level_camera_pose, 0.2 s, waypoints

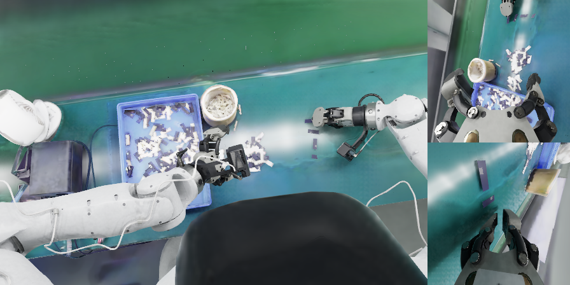R 311 953 282, -81 58 9, -57 -82 6, 10. L 42 813 160, 62 56 55, 31 47 -83, 119. Camera 978, 0 98 21, 100 0 0
R578738320419558509443418506010 L511703290562556555531547417119

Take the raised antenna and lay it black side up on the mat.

R578738320419557509443418507016 L511703290562556555531547417120
